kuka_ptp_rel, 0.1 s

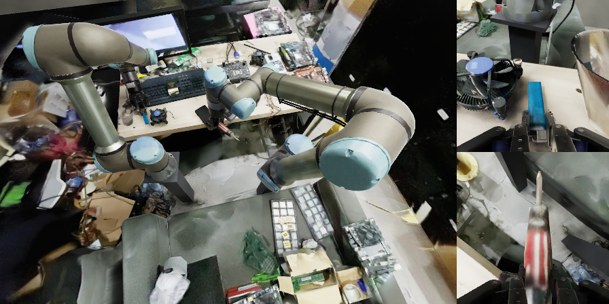R joints 134 -106 131 -115 -90 -4, 150 20 159, 0 0 -100, -75 66 0, 30. L joints 96 -62 109 -90 -98 -9, 324 443 16, -72 -21 -67, -32 95 4, 22. Camera -347 -6 991, 40 -2 -92, -3 -100 1

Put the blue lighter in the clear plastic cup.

R: PTP_REL {A1 4.40, A2 -0.55, A3 0.36, A4 0.19, A5 0.00, A6 2.74}
R: GRIP(0.4)
L: GRIP(0.0)
